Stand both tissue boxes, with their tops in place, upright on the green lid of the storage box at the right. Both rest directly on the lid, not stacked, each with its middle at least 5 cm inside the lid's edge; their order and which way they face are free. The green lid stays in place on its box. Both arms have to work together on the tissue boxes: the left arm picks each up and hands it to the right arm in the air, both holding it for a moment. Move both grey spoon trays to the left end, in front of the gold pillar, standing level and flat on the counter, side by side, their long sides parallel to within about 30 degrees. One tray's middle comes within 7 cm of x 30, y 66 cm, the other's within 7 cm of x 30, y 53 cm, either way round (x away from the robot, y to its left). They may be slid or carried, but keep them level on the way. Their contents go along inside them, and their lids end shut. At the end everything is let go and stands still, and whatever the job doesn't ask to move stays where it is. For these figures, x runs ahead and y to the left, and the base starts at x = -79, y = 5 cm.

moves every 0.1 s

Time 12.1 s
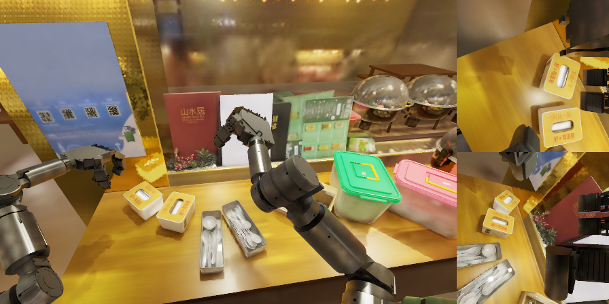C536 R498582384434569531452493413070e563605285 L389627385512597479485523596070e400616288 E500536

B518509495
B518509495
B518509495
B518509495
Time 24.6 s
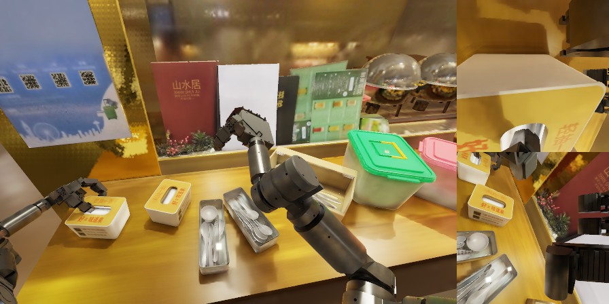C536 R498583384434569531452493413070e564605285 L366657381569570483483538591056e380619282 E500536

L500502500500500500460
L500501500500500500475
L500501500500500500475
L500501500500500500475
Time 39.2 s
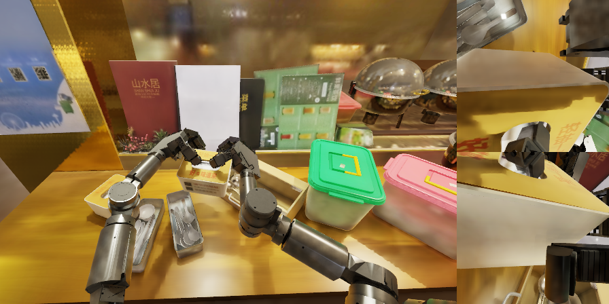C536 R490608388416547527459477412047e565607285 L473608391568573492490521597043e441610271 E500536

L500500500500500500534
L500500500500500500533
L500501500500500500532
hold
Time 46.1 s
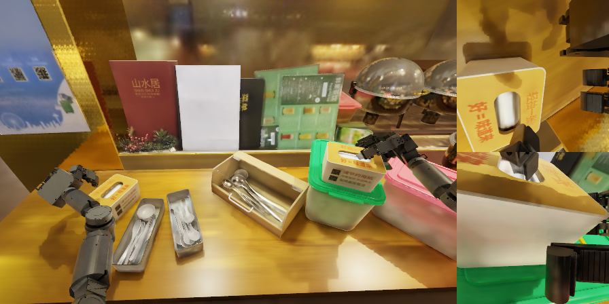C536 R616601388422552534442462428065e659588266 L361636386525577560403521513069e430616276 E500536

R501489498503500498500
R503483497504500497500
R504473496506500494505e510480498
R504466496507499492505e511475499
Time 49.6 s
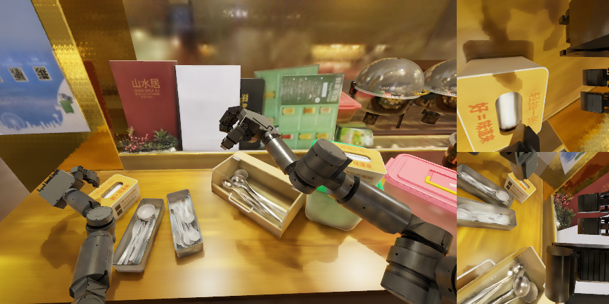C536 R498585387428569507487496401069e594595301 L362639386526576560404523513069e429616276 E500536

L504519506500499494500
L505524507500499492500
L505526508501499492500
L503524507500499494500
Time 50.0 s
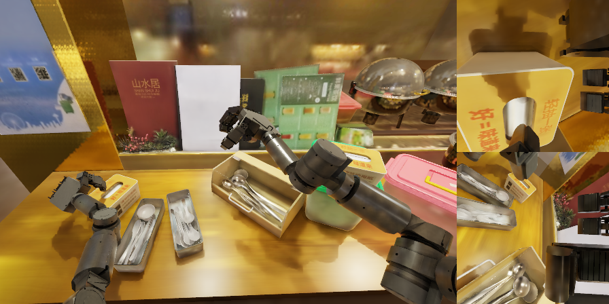C536 R498585387428569507487496401069e594595301 L364649389533572561406533512069e427616279 E500536

L502522505499500495500
L501518503500500496500
L499515502
L499511501499500499500
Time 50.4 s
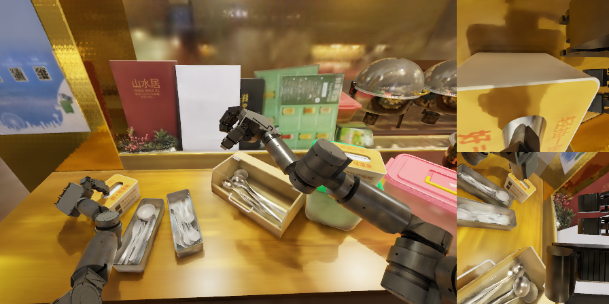C536 R498585387428569507487496401069e594595301 L365656390537571560408538512070e424616281 E500536

L499509501
L500505501499500500460
L500503500499500500460
L500502500500500500476
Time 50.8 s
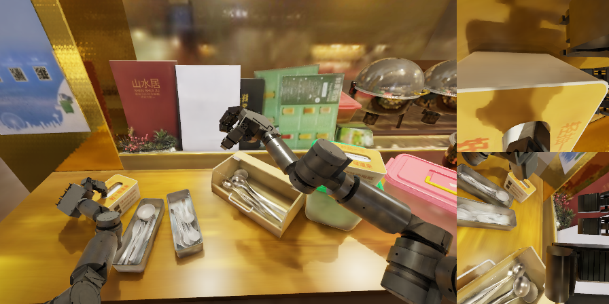C536 R498585387428569507487496401069e594595301 L364657391537571560408538511042e423615281 E500536

L500501500500500500476
L500501500500500500476
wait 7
L500496500
L500492500
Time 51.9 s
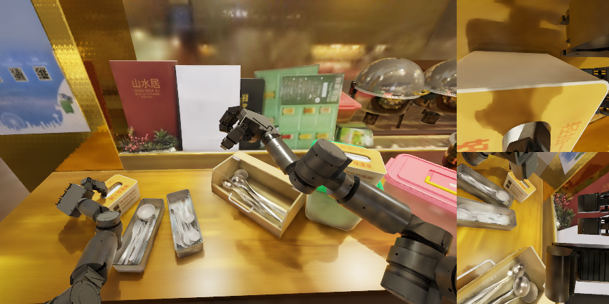C536 R498585387428569507487496401069e594595301 L364657391537572559408538511042e424615281 E500536

L500482500
L500475500
L504467501
L507461501501501499490
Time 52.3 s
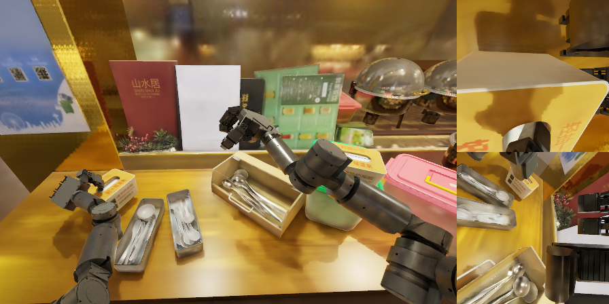C536 R498585387428569507487496401069e594595301 L365646390536572559408537511042e430612281 E500536

L517462500502504500490
L527467499502507501490
L541473499503511501490
L551478498503513501490
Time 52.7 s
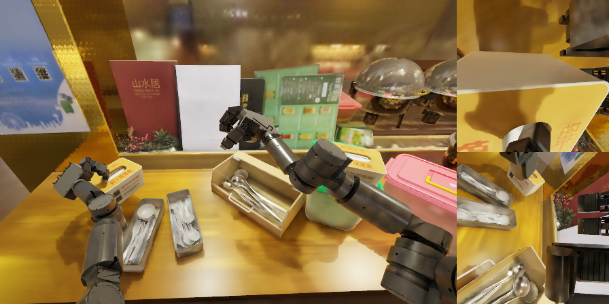C536 R498585387428569507487496401069e594595301 L378632390543571556410535524042e440609276 E500536

L559482498503514502490
L562484497503515502490
L563485497503516502490
L562484497503516502490e505508474
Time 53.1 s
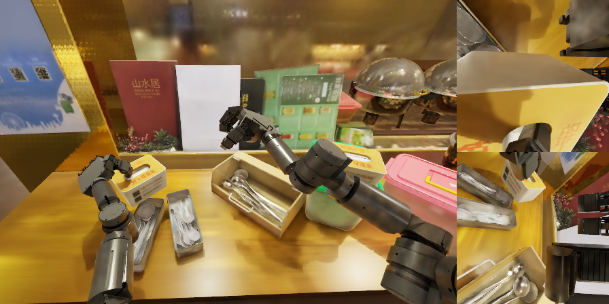C536 R498585387428569507487496401069e594595301 L404625389552571548416531545042e447609265 E500536

L562484497503516502490e502509477
L563484497504516501490
L562484497503515502490
L562484497503515502490
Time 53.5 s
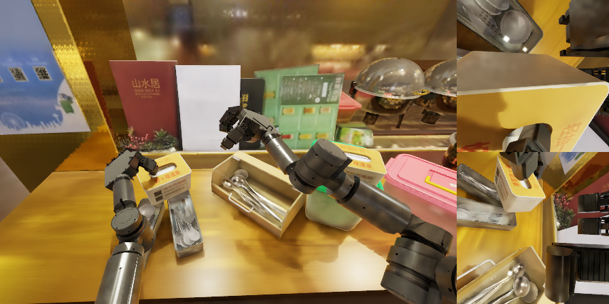C536 R498585387428569507487496401069e594595301 L430618387560570538428526564042e448611257 E500536

L562483497503516502490
L562484497503516503490
L561484497504515502490e496504496
L559484497503515502490e495504500
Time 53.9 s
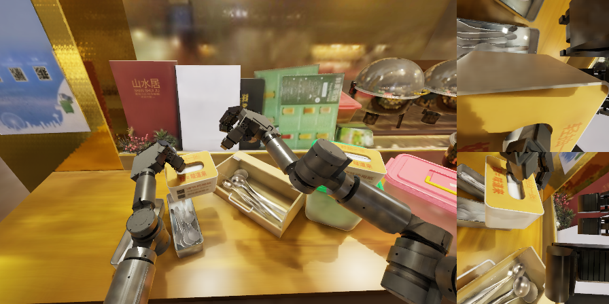C536 R498585387428569507487496401069e594595301 L456611385564572527444520580042e449611254 E500536

L549486498503513502490
L541487499503510500490
L526492499501507501490
L517495499501505501490
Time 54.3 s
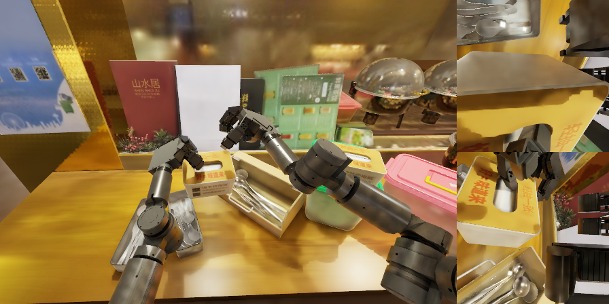C536 R498585387428569507487496401069e594595301 L471607385567572520455517588042e448611255 E500536

L508497499
L502499500
hold
hold
R499504499500501501500
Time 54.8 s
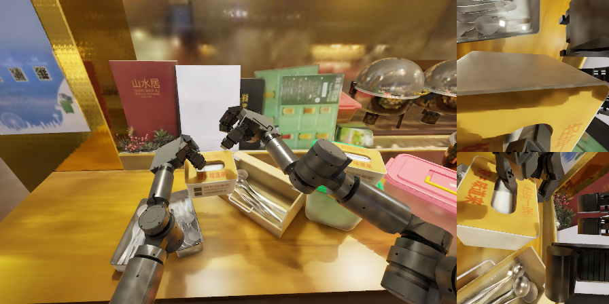C536 R498584387427568507487497401069e594596301 L472607384567572520456517588042e448611255 E500536

R499508497499501501500
R496515497497501504500
R493519497496501507500e485523484
R489525497495501510500e480527479
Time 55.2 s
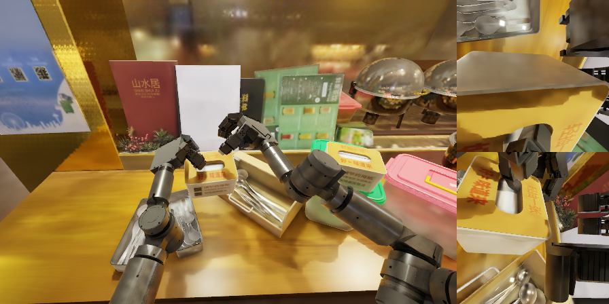C536 R496590386422562505486491401069e590602297 L472607384567572520456517588042e448611255 E500536

R486528498494500512500
R487528500494499511500
R489524502495498510500
R491520503496499506500
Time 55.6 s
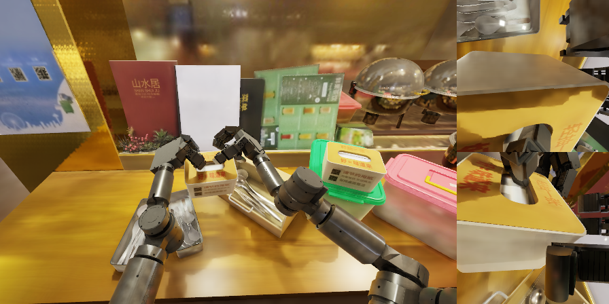C536 R491601387413549500490481402069e583609290 L472607384567572520456517588042e448611255 E500536

R494517503497500502500
R496513502
R498512502499500500500
R498509502
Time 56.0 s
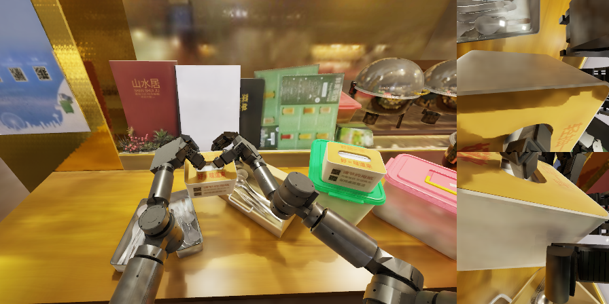C536 R490606388412548499490479403069e580610289 L472607385567572520456517588042e448611255 E500536

R499506502499500500500
R499504501499500500460
R500502500499500500460
R500501500500500500475
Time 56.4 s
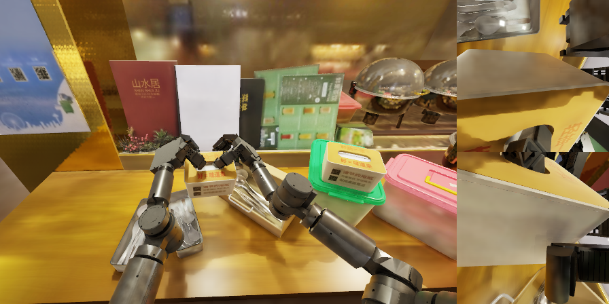C536 R490608388412548498490478403045e579610289 L472607385567572520456517588042e448611255 E500536

R500501500500500500474
R500500500500500500474
R500500500500500500474
hold
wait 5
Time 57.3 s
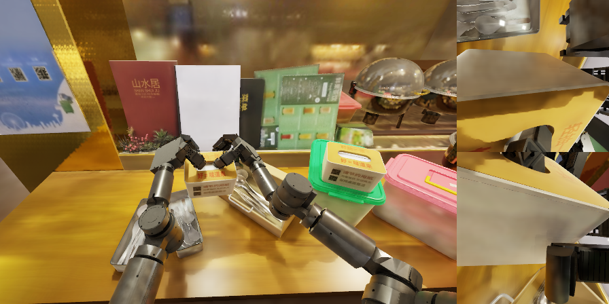C536 R490608388412548498490478403045e579610289 L472607385567572520456517588042e448611255 E500536

L500500500500500500535
L500500500500500500534
L500500500500500500531
hold
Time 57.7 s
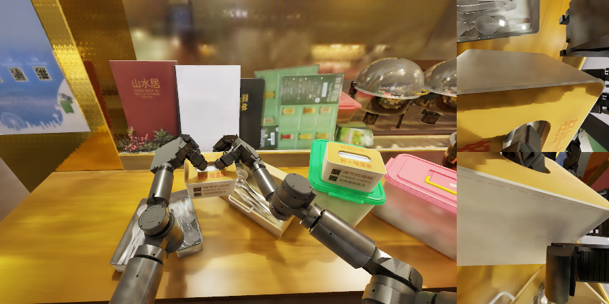C536 R490609388413549498490478403045e579610288 L472607385567572520456517588065e448610255 E500536

hold
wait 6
L500497498
L500494496501500500500
R503499500 L499486494503500500500e497504496
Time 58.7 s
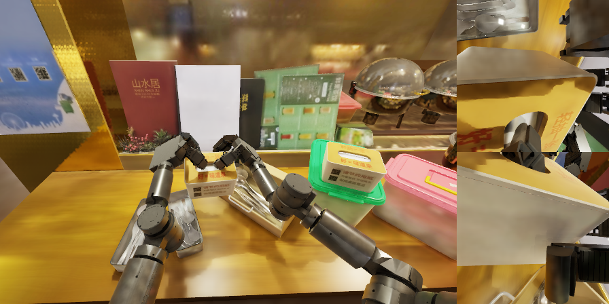C536 R490608388413549498490478403045e580610289 L473604383567571521456515589065e449610254 E500536

R505497501 L496480493505500500500
R515491504500502500490 L496474491508502501506
R524485507501503499490 L497472489510503504506
R536478510501504500490 L503479487511509506540
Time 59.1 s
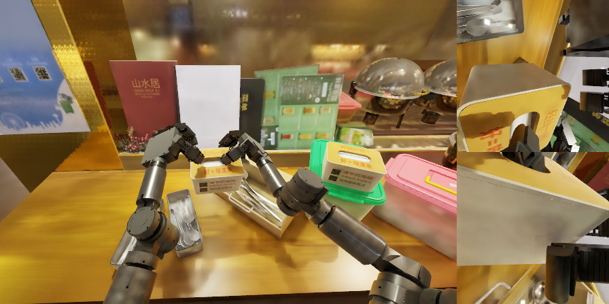C536 R497603390413549501487479403044e586609290 L471593380565571527460502592080e445614253 E500536

R544473512501505500490 L507488486511514508540
R551470514501505500490 L514504484509519511532
R554468515501506500490 L520517482507523514516
R555467516501506499490 L519529477505525516507
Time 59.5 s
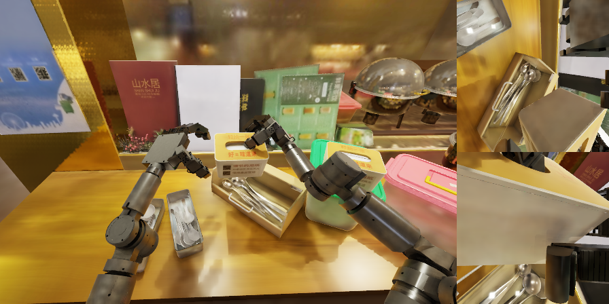C536 R519591395414550509479480404045e601605295 L478596372559579517490486598121e433622254 E500536

R554466515501506499490 L515535474504526516500
R555466515501506500490 L506539469503526517500
R555466515501506500490 L499540466502526517500
R556468515501506499490 L489542463500525518500e453509512
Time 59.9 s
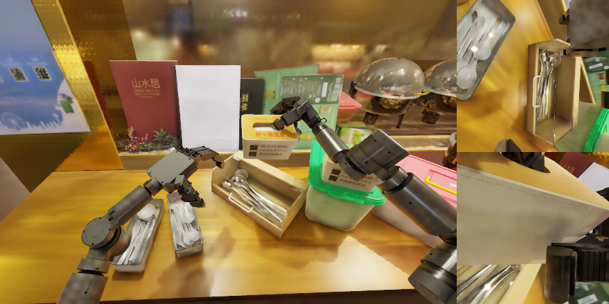C536 R542577402415550517470481406045e616597297 L479612358542591501532485594121e413629258 E500536

R556469515501507499490 L482541462499525518500e455505512
R558476516501507499490 L474539461498523517500
R558481517502506500490 L468536461497522516500
R560488517502507500490 L464532463496519515500
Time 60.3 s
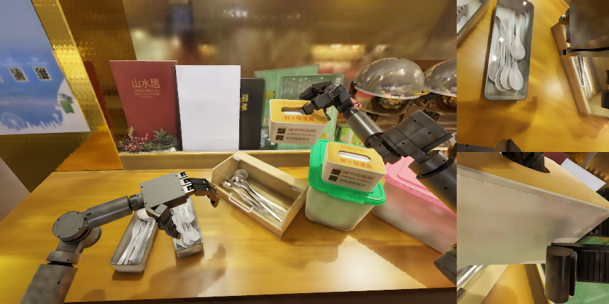C536 R566567408418550526461483409045e628589297 L468628342517598487563499578122e394629263 E500536

R562493517501507499490e531481492 L462528464496518515500
R563497517501507499490e530480491 L465522470497515513500
R565499517502508498490 L470516476497511510500
R565500517501507498490 L480510485498507506500
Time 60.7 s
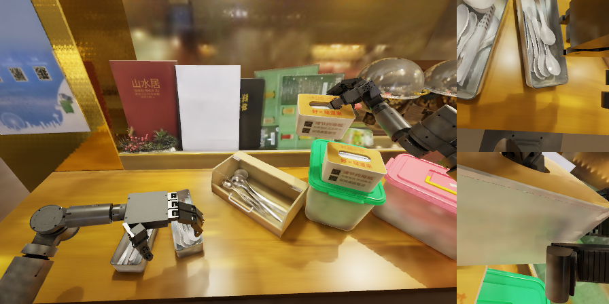C536 R593566415421551535452485414045e638583293 L455636330498598481576514564122e381626265 E500536

R564500517501507499490 L487507490498505504500
R562499517502507499490 L494503495
R560501517501507499490 L498501499
R550500514501506500490e504490500
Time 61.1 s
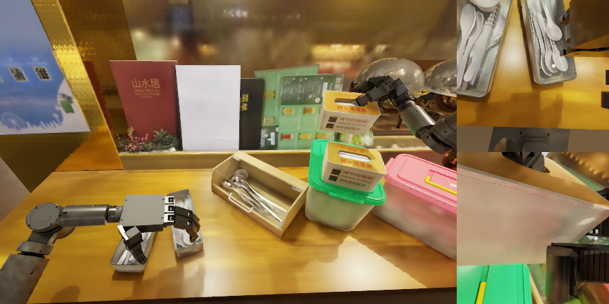C536 R619566422426550544443487419045e642580292 L452637329495598480577517561122e378625266 E500536

R541499511501505500490
R527500507501503498490
R517500505
R507500502
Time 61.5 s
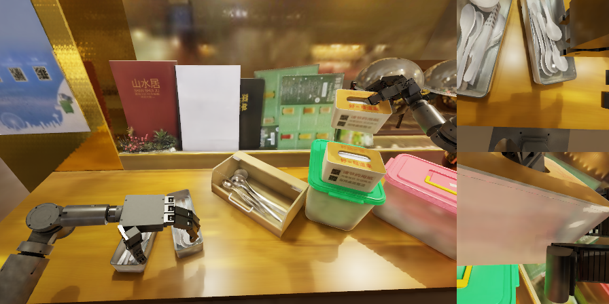C536 R629566425428551547440488421045e642578292 L452637329495598480577517561122e378625266 E500536

R502500500
hold
hold
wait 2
R500504500499500501490
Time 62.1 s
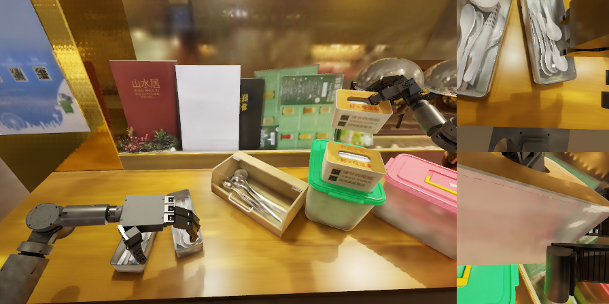C536 R629567425428551547440488421045e642578292 L452637329495598480577517561122e378625266 E500536

R500508500498501501490
R500518500496501501490
R500525500494500502490
R500534500492500504490
